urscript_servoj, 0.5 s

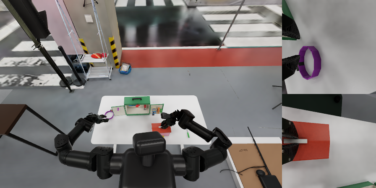R joints -44 -61 54 -124 -13 45 64, 375 -149 134, -3 46 -89, 100 6 0, 10. L joints -42 77 -63 -86 -124 -19 29, 493 412 71, 49 -41 -77, 63 77 0, 37. Camera -114 14 1263, 62 3 -79, 2 -100 -2
servoj([-0.7747, -1.0607, 0.9465, -2.1605, -0.2207, 0.7915, 1.1111]) # right
rq_move(228) # right
servoj([-0.7374, 1.3495, -1.0976, -1.5085, -2.1682, -0.3250, 0.5026]) # left
rq_move(155) # left

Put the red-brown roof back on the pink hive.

servoj([-0.7575, -1.0532, 0.9595, -2.1403, -0.2092, 0.7696, 1.0937]) # right
rq_move(255) # right
rq_move(156) # left
